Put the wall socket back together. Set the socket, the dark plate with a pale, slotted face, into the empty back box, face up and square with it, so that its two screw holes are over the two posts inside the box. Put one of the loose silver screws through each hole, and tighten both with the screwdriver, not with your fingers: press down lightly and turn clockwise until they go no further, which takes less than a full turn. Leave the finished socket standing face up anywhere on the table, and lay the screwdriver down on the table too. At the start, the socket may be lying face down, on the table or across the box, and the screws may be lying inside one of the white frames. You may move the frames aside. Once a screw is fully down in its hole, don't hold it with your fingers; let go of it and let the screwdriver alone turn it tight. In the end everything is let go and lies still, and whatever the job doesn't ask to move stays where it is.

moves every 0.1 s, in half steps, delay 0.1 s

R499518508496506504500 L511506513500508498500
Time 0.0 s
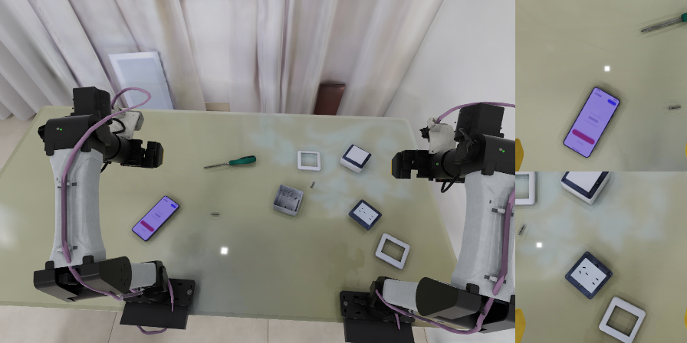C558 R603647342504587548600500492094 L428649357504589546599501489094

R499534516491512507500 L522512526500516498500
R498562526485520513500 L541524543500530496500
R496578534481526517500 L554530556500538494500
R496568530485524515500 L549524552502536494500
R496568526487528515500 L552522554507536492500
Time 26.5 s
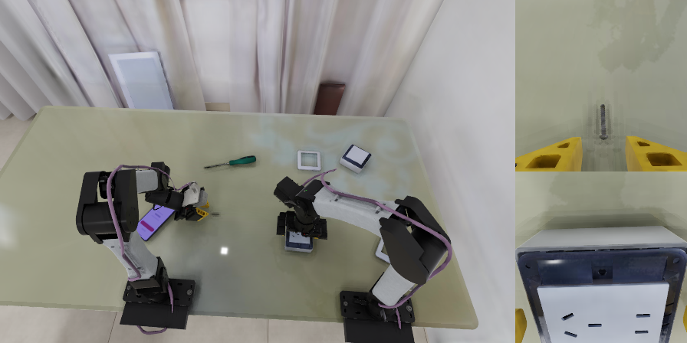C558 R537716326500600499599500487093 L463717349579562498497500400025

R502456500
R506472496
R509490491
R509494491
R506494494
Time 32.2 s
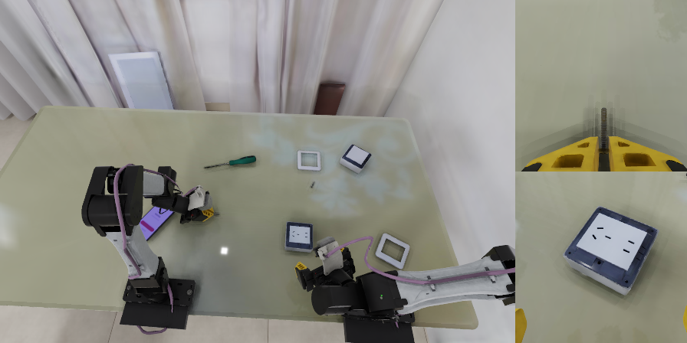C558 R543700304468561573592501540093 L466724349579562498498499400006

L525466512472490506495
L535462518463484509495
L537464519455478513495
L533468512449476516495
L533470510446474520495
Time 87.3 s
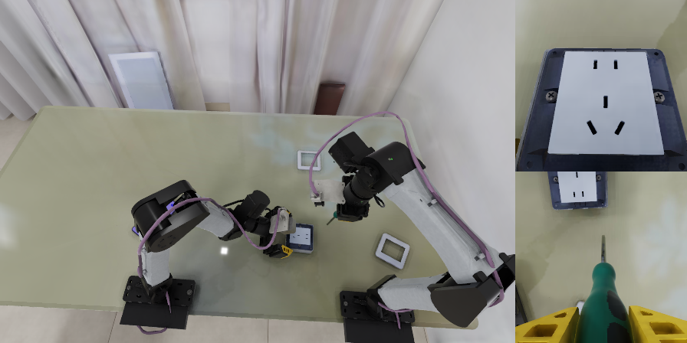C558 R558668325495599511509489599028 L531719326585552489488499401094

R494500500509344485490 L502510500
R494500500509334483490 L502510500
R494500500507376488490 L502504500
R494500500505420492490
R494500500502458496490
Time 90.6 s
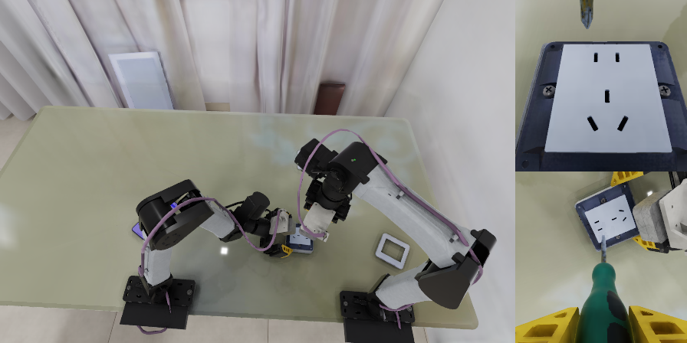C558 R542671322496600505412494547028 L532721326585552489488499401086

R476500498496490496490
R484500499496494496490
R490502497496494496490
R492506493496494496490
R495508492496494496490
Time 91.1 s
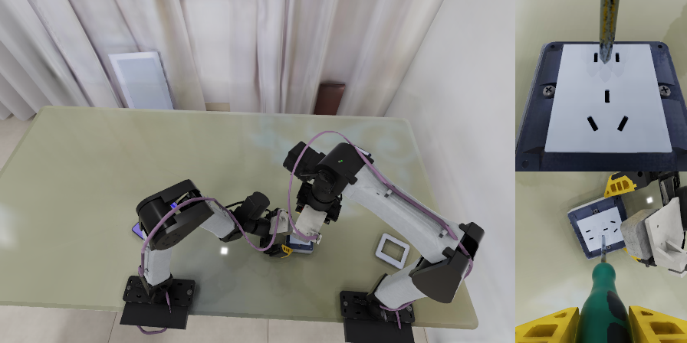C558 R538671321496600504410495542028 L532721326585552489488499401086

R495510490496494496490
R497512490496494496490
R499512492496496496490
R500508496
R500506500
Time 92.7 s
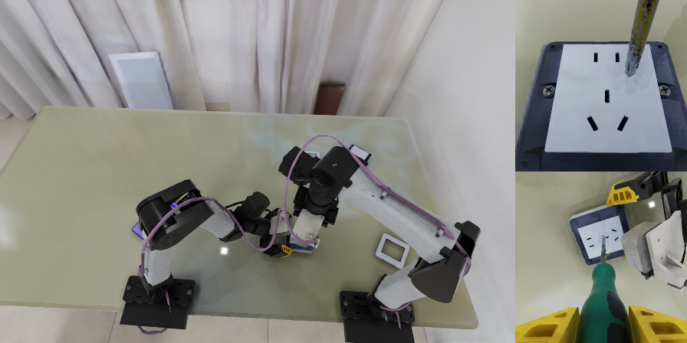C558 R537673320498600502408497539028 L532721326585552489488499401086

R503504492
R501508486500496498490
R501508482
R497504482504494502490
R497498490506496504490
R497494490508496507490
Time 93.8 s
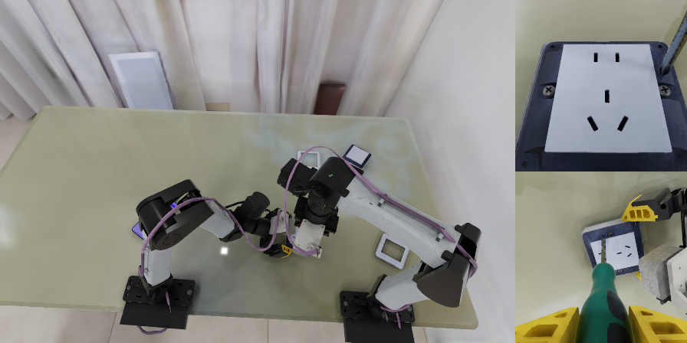C558 R538677315501600499406501535028 L532721326585552489488499401086

R494498498506500506490
R494496500506500506490
R494498500506500506490
R494498502506500506490
R494496502506500504490
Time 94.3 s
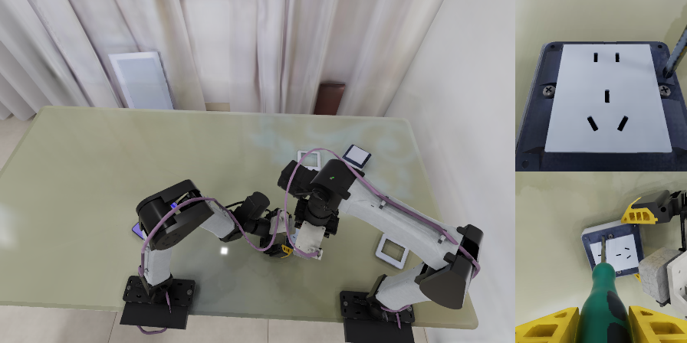C558 R538677314500600500406500535028 L532721326585552490488499401086

R492498501504500504490
R492498501
R494498502
R494496504
R494496504
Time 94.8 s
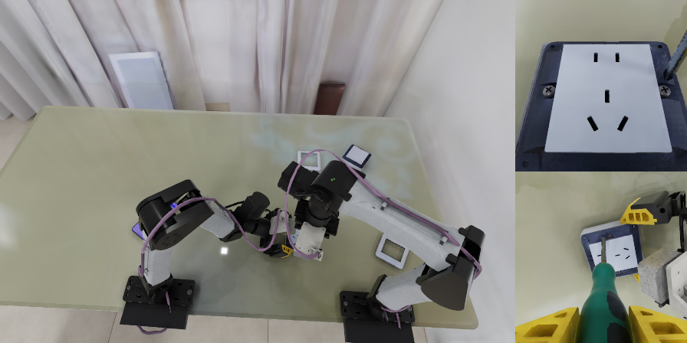C558 R538677314500600501406500534028 L532721326585552490488499401086

R496498502
R498496502
hold
hold
R498498502
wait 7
R498492500
R498488500
R496486502
R494482504
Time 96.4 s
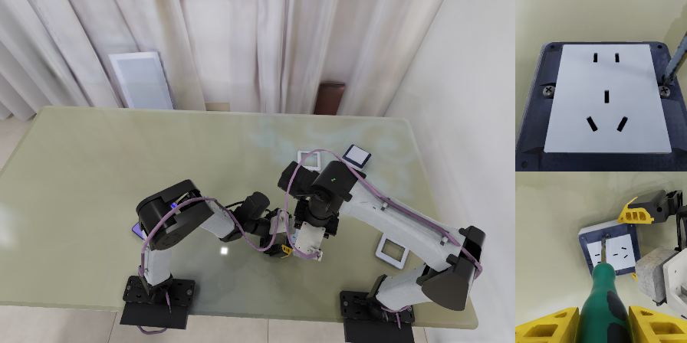C558 R537677314499600501406499534028 L532721326585552490488499401086

R494488504
R494494502
R500504498
R502508496496500494490
R504510496496500494490
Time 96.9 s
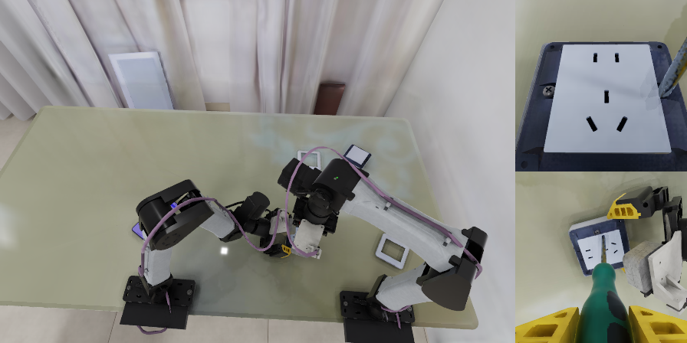C558 R536675315496600504406495534028 L532721326585552490488499401086

R506512494494500494490
R508514495494500494490
R509514493495500492490
R511514491495500492490
R513514491493500491490
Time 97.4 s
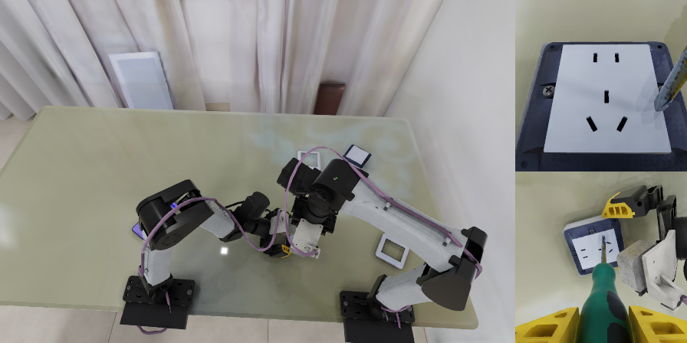C558 R535675316494600505406493534028 L532721326585552490488499401086

R513514491493500489490
R513512491493500489490
R513512491493500491490
R513510491495500492490
R509508493496500494490
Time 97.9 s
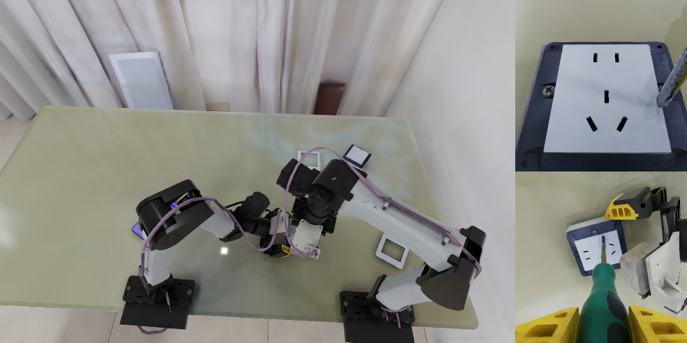C558 R535676315496600504406495534028 L532721326585552490488499401086

R508506495496500494490
R508506495496500494490
R508506495496500494490
R508506495496500494490
R508506495496500494490
R508506495496500494490
R508496495496500496490
R508488495496500496490
R506480496496500496490
R504472498
R496466504
R491464509507500509490
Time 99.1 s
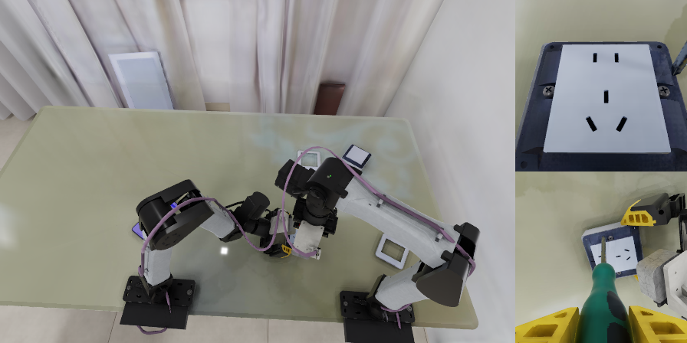C558 R537676314502600498406503534028 L532721326585552490488499401086

R489474511509500511490
R487484511509500511490
R487490511509500511490
R487494513509500511490
R487496513509500511490
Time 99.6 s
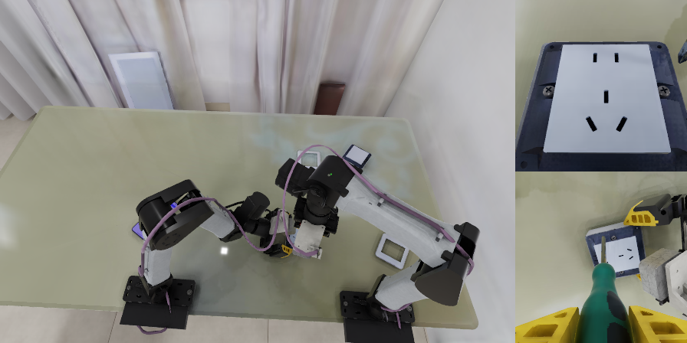C558 R538675313503600498406504534028 L532721326585552490488499401086

R483496515511500513490
R481494517511500513490
R481494517513500515490
R481492519513500515490
R481494517513500515490
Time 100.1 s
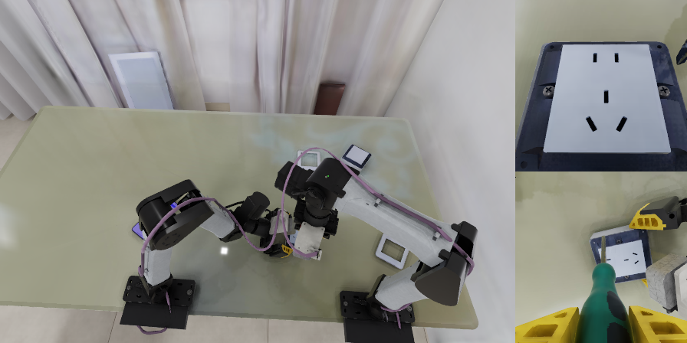C558 R538677313505600496406506534028 L532721326585552490488499401086

R479488519513500515490
R481488519513500515490
R481484517513500515490
R481484517513500515490
R481484519513500515490
R481484519513500515490
R481484517513500515490
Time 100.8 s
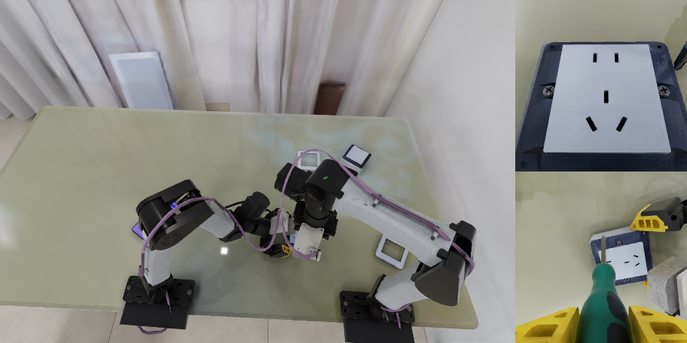C558 R538678313505600496406506535028 L532721326585552490488499401086

R483486517513500513490
R487490513509500509490
R491494509506500504490
R498498504
R498498504
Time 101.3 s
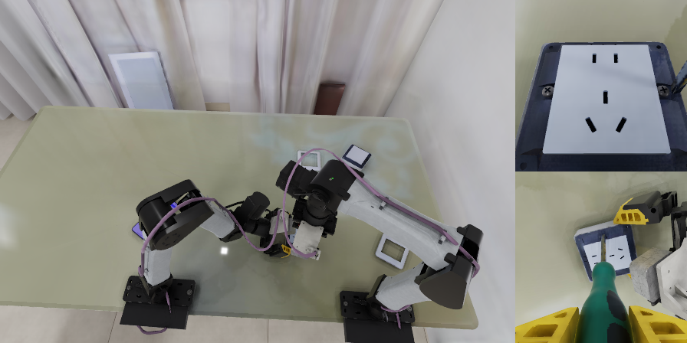C558 R536677314499600501406498535028 L532721326585552490489499401086

R498498504
R498498502
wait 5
R506502494
R509504493
R509504493
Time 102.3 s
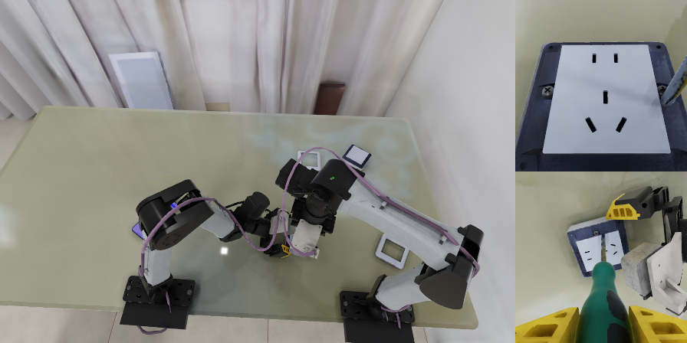C558 R535676316497600504406496535028 L532721326585552490489499401086

R509504493
R506504494
R506502494
R504502496
R502502498
hold
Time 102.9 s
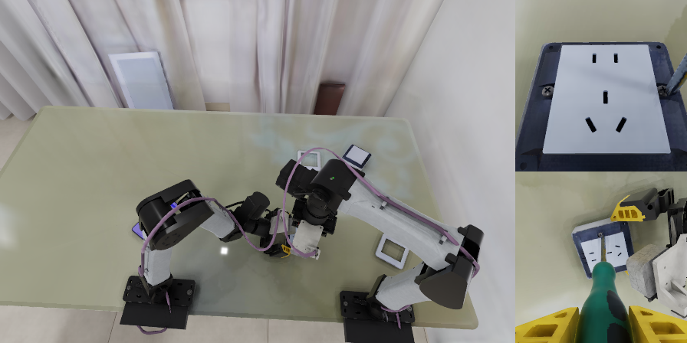C558 R536676315498600502406497535028 L532721326585552490489499401086

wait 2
R502502500
R504502502
R504502502
R504502500
R504504500
R504504500
R504504500
R504506500
R504504500
R502504500
R502504500
R502504500
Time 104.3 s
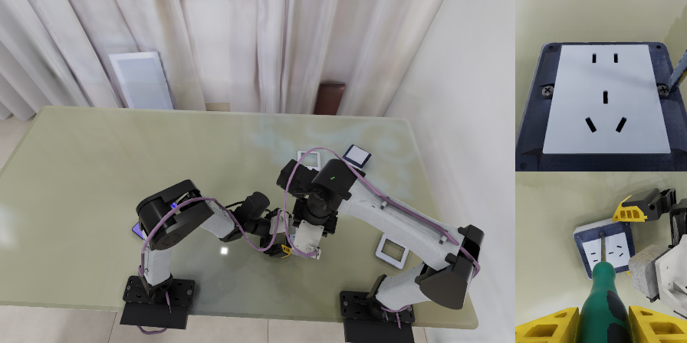C558 R536676315498600502406498534028 L532721326585552490489499401086

hold
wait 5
R506502504500506500490
R510502507498512500490
R513500509498518500490
R515500511500520498490
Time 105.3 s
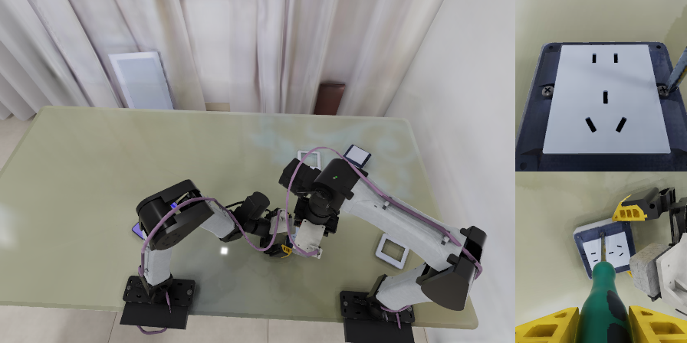C558 R537676315497600501407496536028 L532721326585552490488499401086

R515500509500510496490
R517500509502500496490
R514498507502492496490
R512498507504486494490
R506498502504488494490
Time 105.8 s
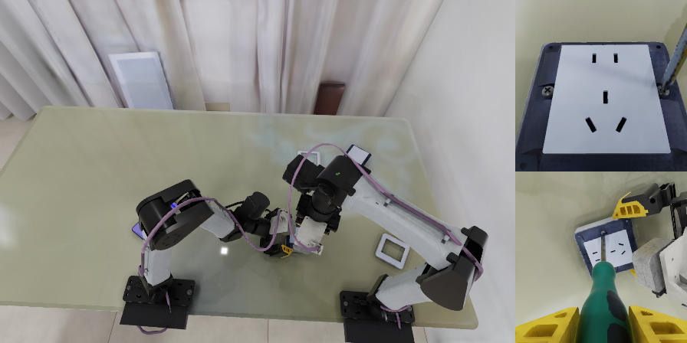C558 R538677316495600500408496538028 L532721326585552490488499401086

R502498498504492494490
R496498496504496494490
R494500494504498494490
R494500494504498494490
R496500496
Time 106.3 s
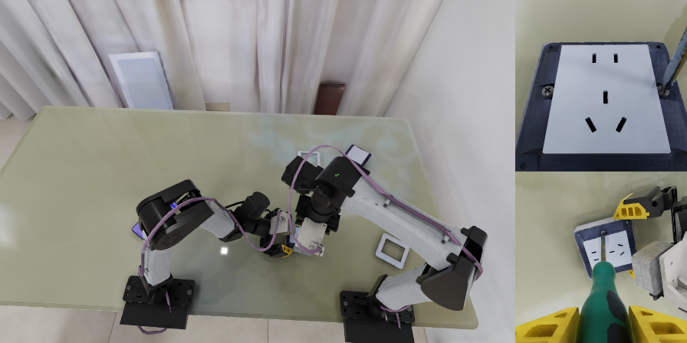C558 R538677316496600501406496534028 L532721326585552490488499401086

hold
hold
hold
R500500500500500500490
hold
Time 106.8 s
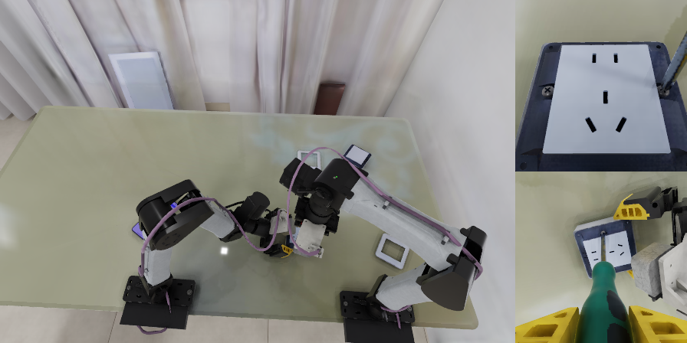C558 R537677316497600502406497533028 L532721326585552490488499401086

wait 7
R498502498
R498504498498546502490
R498506500496594502490
R500508500496636504490
R500510500494658504490
R498510500494668504490
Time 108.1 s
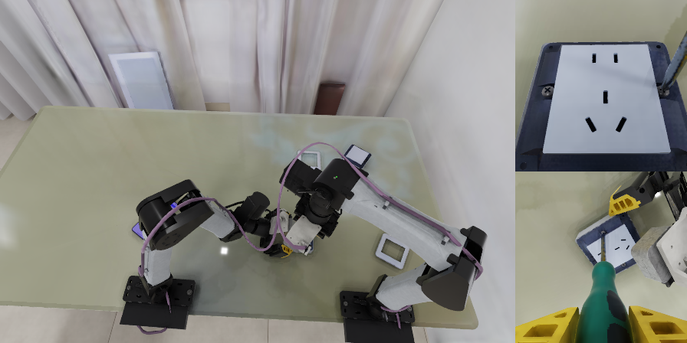C558 R537677316497600502426496567028 L532721326585552490488499401086

R498510500494674504490
R498510500494676504490
R500510500494678504490
R500510500492678503490
R500508502492680503490
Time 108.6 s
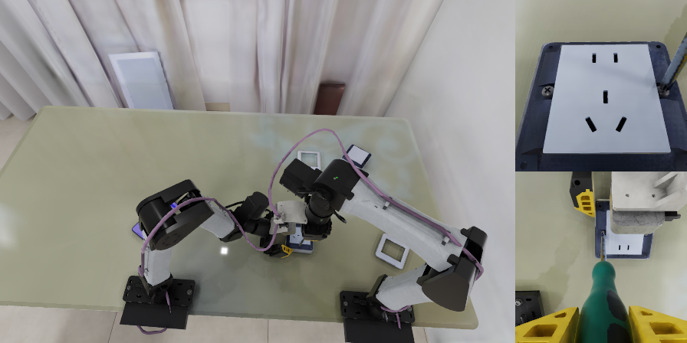C558 R537677316496600503518498598028 L532721326585552490488499401086

R500508500492678503490
R498506500494678504490
R498508500494680504490
R498508500494680504490
R498508500492680505490
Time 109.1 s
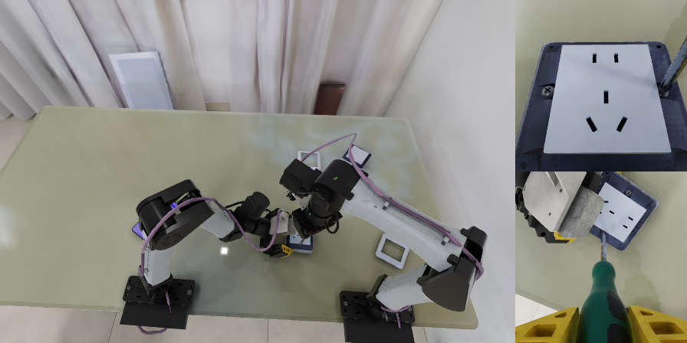C558 R537677316496600503594502534028 L532721326585552489488499401086

R498504502492678505490
R498506500492678505490
R498506500492680503490
R498506500494634504490
R498506500496586502490
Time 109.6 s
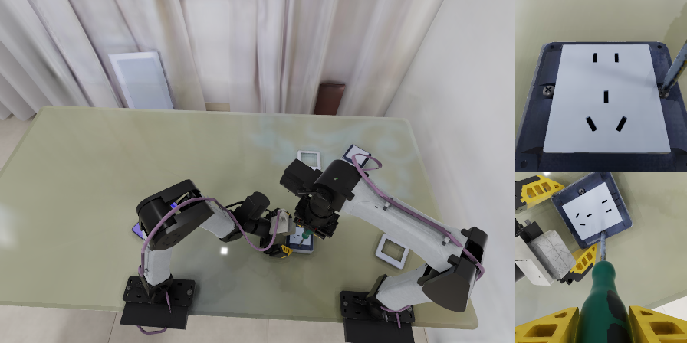C558 R537677316497600504579505438028 L532721325585552489488499401086

R498506500496546500490
R500506500498526500490
R500500500500500500490
R500500500500500500490
hold
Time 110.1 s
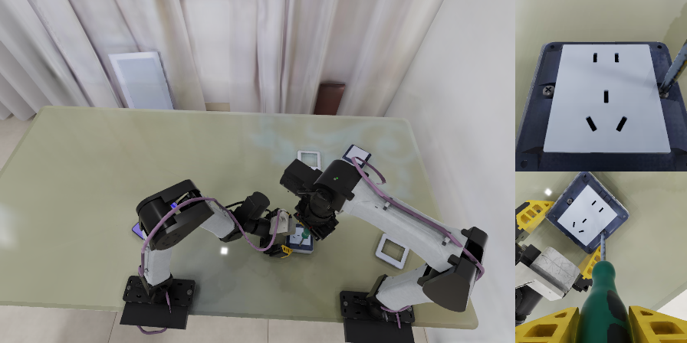C558 R537677316497600504561505421028 L532721325585552489488499401086

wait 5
R500494500
R500488500
R500480500
R500472500
R508458523502510502490
R517444545504520502490
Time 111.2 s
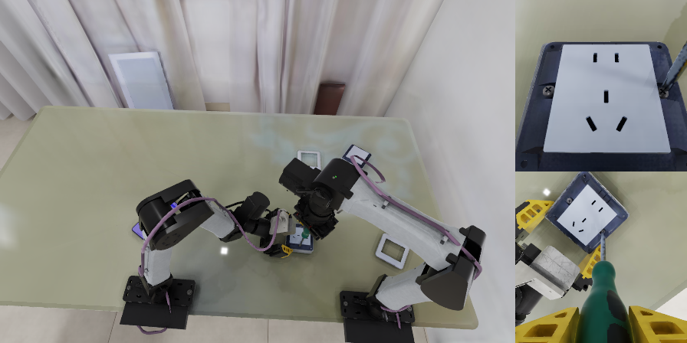C558 R537676316498600503561503421028 L532721325585552489488499401086

R513452543506472502490
R506468525508416501490
R504482504508370497490
R500484502508346497490
R498484506510336499490
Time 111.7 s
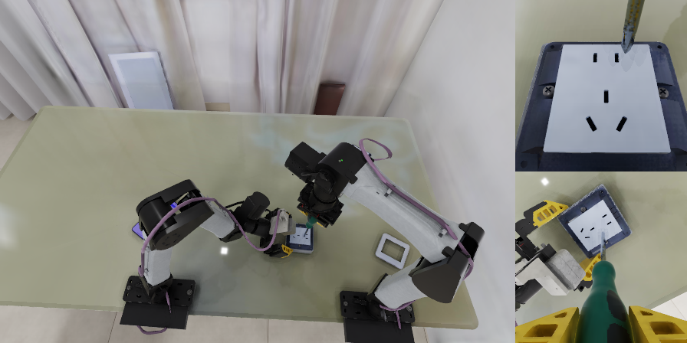C558 R540672321498600502583503444028 L532721325585552489488499401086

R495484508510332499490
R493484508512330501490
R491484509512328501490
R491482509512328501490
R491482509512326501490
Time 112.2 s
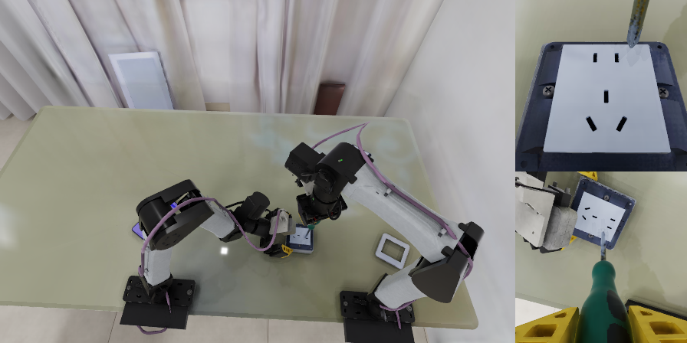C558 R540672321498600501592501539028 L532721325585552489488499401086

R491482509512326501490
R491484509512326501490
R491484509512326501490
R489482509512326503490
R489482509512326503490
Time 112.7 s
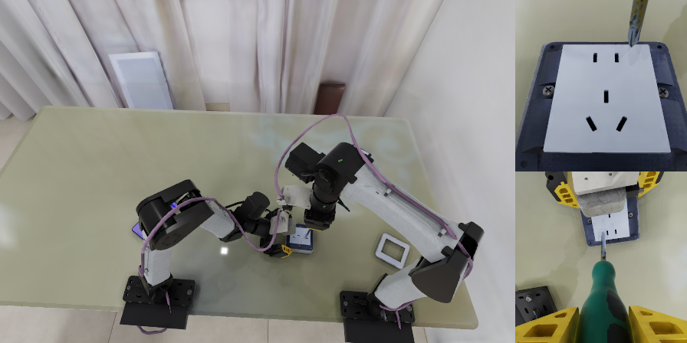C558 R540672321499600500515500599028 L532721325585552489488499401086

R489482509512326503490
R489482509512326503490
R489482509512326503490
R488488505510372503490
R486492501508418505490
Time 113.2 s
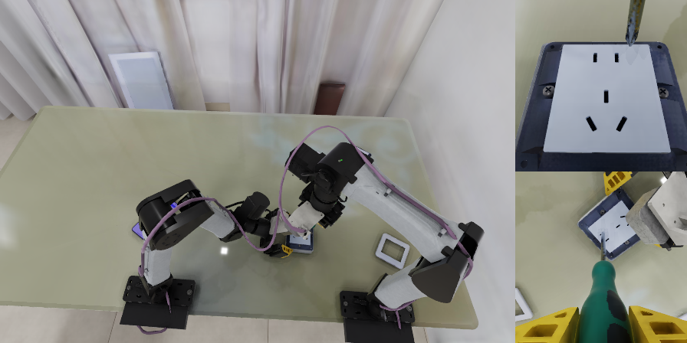C558 R540672320500600500424499565028 L532721325585552489488499401086

R486496499508454505490
R486500495508474505490
R488500495506484504490
R490494497508490507490
R492488501507494509490
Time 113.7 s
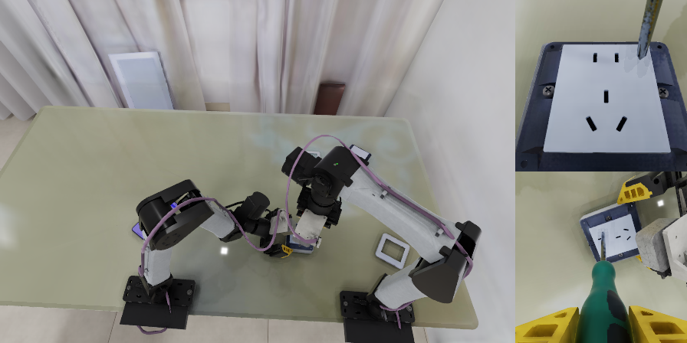C558 R539674319501600500410501543028 L532721325585552489488499401086

R494486502507494509490
R494484502507496509490
R494484500507496509490
R494484500508498507490
R496486500506498506490
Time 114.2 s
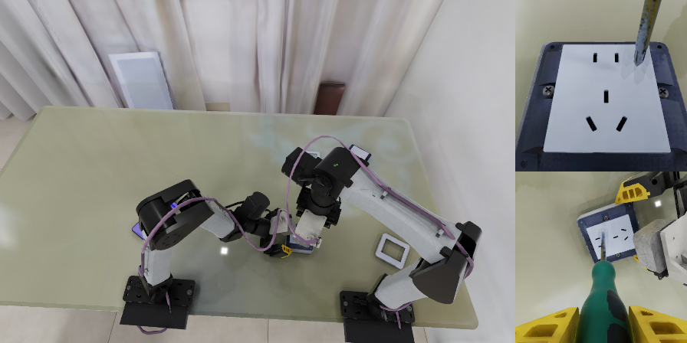C558 R539674319499600501409499542028 L532721325585552489488499401086

R496492500
R496496504
R496498504
R498498502
hold
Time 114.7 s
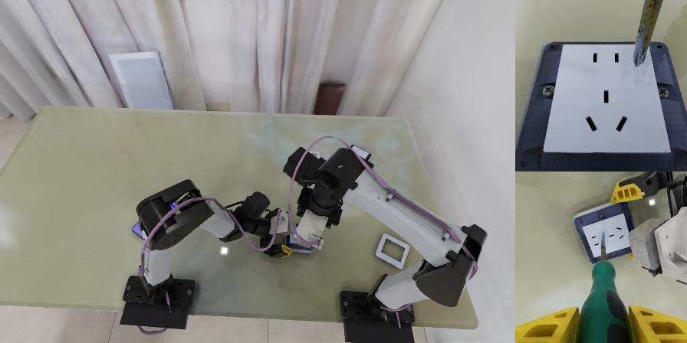C558 R539673319497600503409496541028 L532721325585552489488499401086

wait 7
R496502496500498500490
R495506492500496500490
R493510485500492500490
R493514483500492500490
R499514486
R501516486
R501516484498496498490
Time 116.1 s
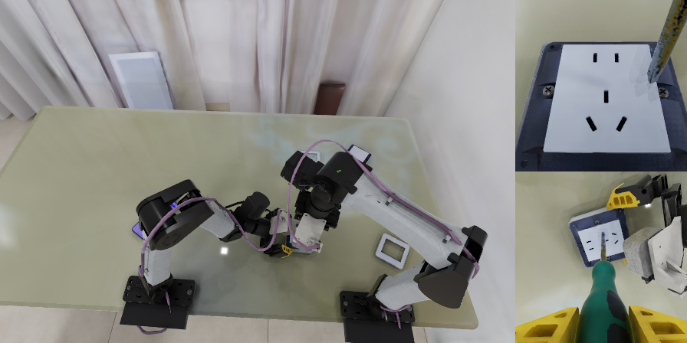C558 R537673318496600504407495537028 L532721325585552489488499401086

R501518484498494498490
R501518484
R503518490
R503518490
R503516492
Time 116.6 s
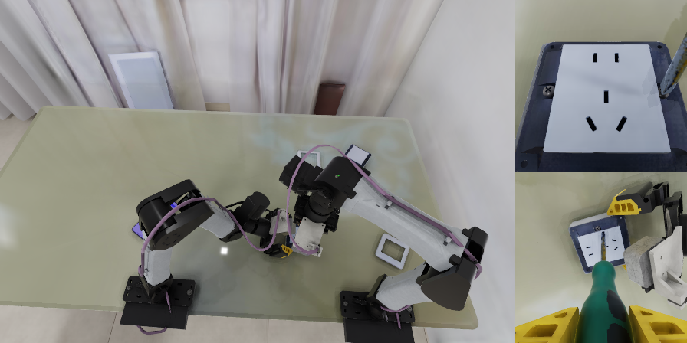C558 R536675316496600504406495535028 L532721325585552489488499401086

R505514492
R504512494
R506510494
R506510494
R507510492
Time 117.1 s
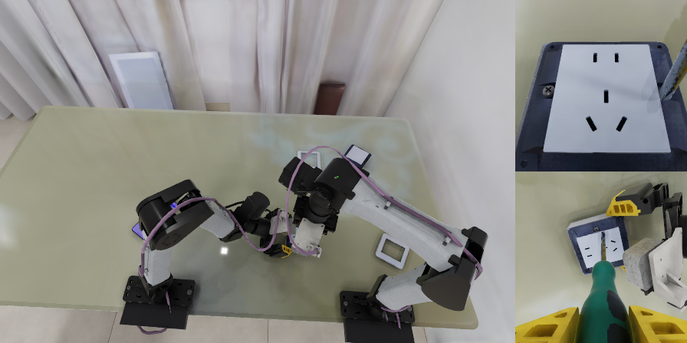C558 R536675316496600504406494535028 L532721325585552489488499401086

R504508494
R502504496
hold
hold
hold
